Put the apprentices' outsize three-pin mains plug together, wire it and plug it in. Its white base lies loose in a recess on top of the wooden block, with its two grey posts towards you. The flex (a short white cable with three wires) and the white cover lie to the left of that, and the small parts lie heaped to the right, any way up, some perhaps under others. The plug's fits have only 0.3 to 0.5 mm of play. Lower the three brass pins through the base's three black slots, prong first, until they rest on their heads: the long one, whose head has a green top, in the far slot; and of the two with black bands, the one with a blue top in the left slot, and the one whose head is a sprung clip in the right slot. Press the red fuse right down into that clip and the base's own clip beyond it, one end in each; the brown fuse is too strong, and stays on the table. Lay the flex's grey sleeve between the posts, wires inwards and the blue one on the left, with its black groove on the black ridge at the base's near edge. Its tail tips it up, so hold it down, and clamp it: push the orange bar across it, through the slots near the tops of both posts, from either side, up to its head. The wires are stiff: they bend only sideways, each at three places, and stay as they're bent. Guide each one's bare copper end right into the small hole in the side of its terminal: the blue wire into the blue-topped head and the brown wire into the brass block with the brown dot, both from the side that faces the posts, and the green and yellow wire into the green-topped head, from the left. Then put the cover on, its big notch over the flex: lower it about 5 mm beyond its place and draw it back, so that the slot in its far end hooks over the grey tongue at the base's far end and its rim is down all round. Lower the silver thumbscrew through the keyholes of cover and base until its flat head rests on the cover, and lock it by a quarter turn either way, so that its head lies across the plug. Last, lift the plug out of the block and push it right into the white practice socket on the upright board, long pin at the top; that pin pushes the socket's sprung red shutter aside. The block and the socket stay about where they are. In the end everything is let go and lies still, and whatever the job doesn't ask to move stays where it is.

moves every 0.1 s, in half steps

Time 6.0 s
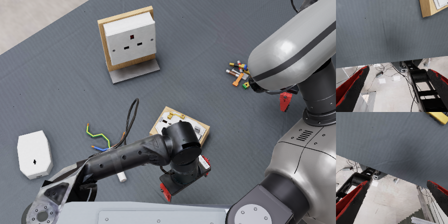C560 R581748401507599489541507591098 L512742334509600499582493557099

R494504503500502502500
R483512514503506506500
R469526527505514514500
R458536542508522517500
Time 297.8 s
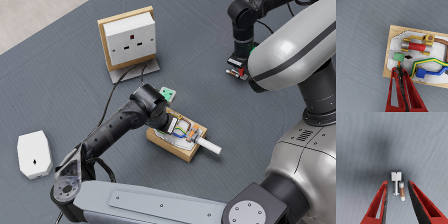C560 R559776442517598487440499420031 L493766388508597524592502460005

L496500498
L496500498
L496500498
L494500499
L496500498
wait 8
L500498502500498500495
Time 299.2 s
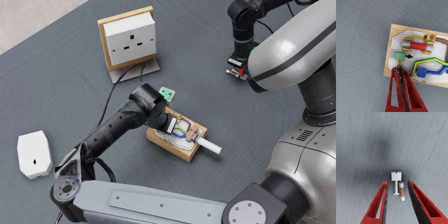C560 R559776442517598487440499420031 L493766388508597523592502461005

L500500502
hold
L502498504502502500495
L503500506502504500495
L505500506502506500495
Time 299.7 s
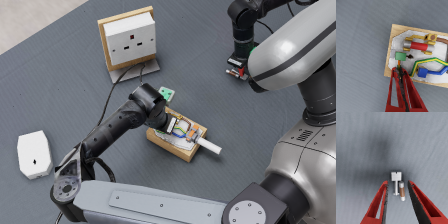C560 R559776442517598487440499420031 L492766388508597523592502460005

L503500506500506500495
L503500506500506500495
L505500508500506500495
L505500508500506500495
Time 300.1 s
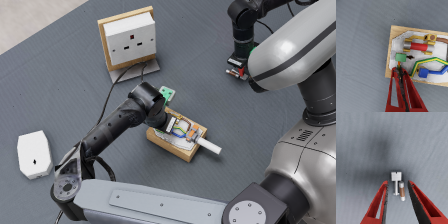C560 R559776442517598487440499420031 L492766388509597523590502457005

L505500508502508498495
L505500506502508498495
L504500504
L504500504
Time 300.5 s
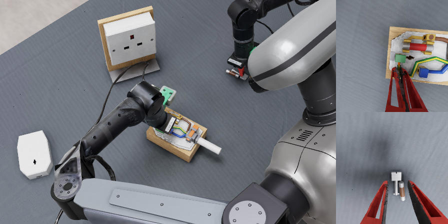C560 R559776442517598487440499420031 L492766389510597522589502453005

L504500504
L504500504
L504500504
L504498504
L502498504
L504500504
L502500504
L502500504
L502500500
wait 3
L500500502500504500495
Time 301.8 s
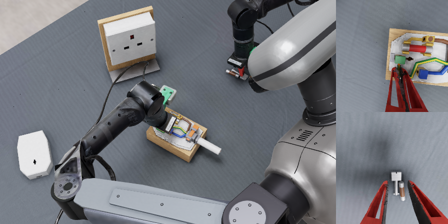C560 R559776442517598487440499420031 L493766389511597523588502453005

L500500504500508500495
L500500504500508500495
L500500504
L500500504500504500495
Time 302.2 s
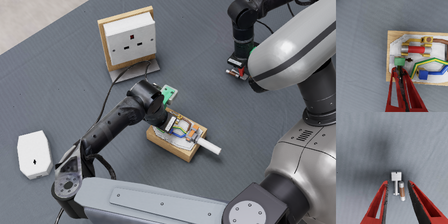C560 R559776442517598487440499420031 L493766390511597523586502449005

L500500504
L500500504
L500500504
hold
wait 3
